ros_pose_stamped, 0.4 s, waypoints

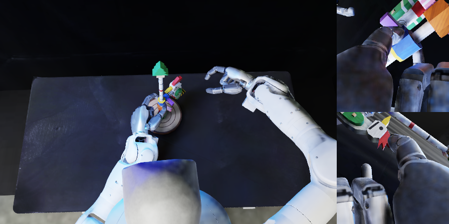R 553 -153 249, -10 86 -50, -97 1 23, 44, tips -50 -68 203, -48 -122 203, -26 -75 100, -5 -78 94, 13 -85 83. L 524 22 158, 66 -70 -27, 73 69 1, 25, tips -42 80 195, -43 114 197, -25 76 99, -4 79 94, 15 84 84. Camera 67 -8 1231, 36 0 -93, -1 -100 -1
right_pose: {position: {x: 0.5527, y: -0.1532, z: 0.2488}, orientation: {x: -0.565, y: 0.654, z: 0.417, w: 0.281}}
right_gripper: {position: 0.0437}
right_thumb: {thumb_x: -0.0504, thumb_y: -0.0679, thumb_z: 0.2026}
right_index: {index_x: -0.0484, index_y: -0.1219, index_z: 0.2027}
right_middle: {middle_x: -0.0257, middle_y: -0.0755, middle_z: 0.1000}
right_ring: {ring_x: -0.0047, ring_y: -0.0780, ring_z: 0.0938}
right_little: {little_x: 0.0134, little_y: -0.0848, little_z: 0.0834}
left_pose: {position: {x: 0.5243, y: 0.0223, z: 0.1581}, orientation: {x: 0.316, y: 0.730, z: -0.237, w: 0.557}}
left_gripper: {position: 0.0248}
left_thumb: {thumb_x: -0.0423, thumb_y: 0.0795, thumb_z: 0.1951}
left_index: {index_x: -0.0433, index_y: 0.1143, index_z: 0.1968}
left_middle: {middle_x: -0.0245, middle_y: 0.0765, middle_z: 0.0995}
left_ring: {ring_x: -0.0043, ring_y: 0.0786, ring_z: 0.0941}
left_little: {little_x: 0.0148, little_y: 0.0842, little_z: 0.0840}

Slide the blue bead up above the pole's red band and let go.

right_pose: {position: {x: 0.5529, y: -0.1532, z: 0.2489}, orientation: {x: -0.566, y: 0.654, z: 0.417, w: 0.281}}
right_gripper: {position: 0.0455}
right_thumb: {thumb_x: -0.0504, thumb_y: -0.0680, thumb_z: 0.2025}
right_index: {index_x: -0.0482, index_y: -0.1216, index_z: 0.2026}
right_middle: {middle_x: -0.0257, middle_y: -0.0754, middle_z: 0.1001}
right_little: {little_x: 0.0134, little_y: -0.0849, little_z: 0.0834}
left_pose: {position: {x: 0.5251, y: 0.0223, z: 0.2370}, orientation: {x: 0.444, y: 0.660, z: -0.335, w: 0.505}}
left_gripper: {position: 0.0000}
